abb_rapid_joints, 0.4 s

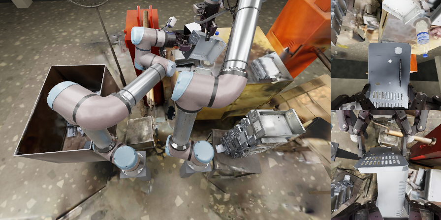R joints 71 -75 44 -59 -91 57, 561 -264 515, -1 -2 -100, 97 25 -2, 51. L joints 56 -84 98 -169 -130 15, 524 -182 511, 23 -92 -31, 97 25 -2, 74. Camera -181 8 1013, 50 -3 -87, -7 -100 0
T_ROB_R: MoveAbsJ [71.3,-74.6,44.1,-59.0,-90.7,57.3], vmax, fine, tool0;
T_ROB_R: g_MoveTo 50.6;
T_ROB_L: MoveAbsJ [56.2,-84.0,97.6,-169.4,-129.6,15.5], vmax, fine, tool0;
T_ROB_L: g_MoveTo 74.2;

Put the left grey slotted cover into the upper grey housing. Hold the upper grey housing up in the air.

T_ROB_R: g_MoveTo 9.8;
T_ROB_L: MoveAbsJ [56.3,-83.2,97.9,-171.5,-130.5,14.7], vmax, fine, tool0;
T_ROB_L: g_MoveTo 34.5;
